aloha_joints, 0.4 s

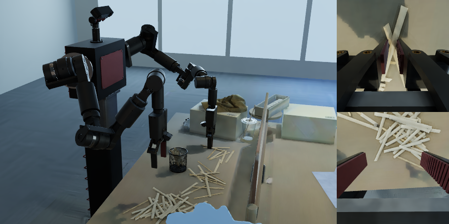R joints -69 60 127 -110 45 143 16, 446 -434 181, 0 2 -100, -1 -100 -2, 86. L joints 21 85 -38 -54 -59 89 117, 516 141 16, -1 0 -100, -3 100 0, 14. Camera 943 -1675 885, -32 88 -34, 94 35 0
[0.365, 1.483, -0.665, -0.937, -1.038, 1.556, 2.048, 0.17, -1.207, 1.056, 2.210, -1.921, 0.793, 2.488, 0.279, 1.00]

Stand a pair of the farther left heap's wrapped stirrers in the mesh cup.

[0.365, 1.481, -0.666, -0.938, -1.039, 1.557, 2.048, 0.00, -1.207, 1.056, 2.210, -1.921, 0.793, 2.488, 0.279, 1.00]
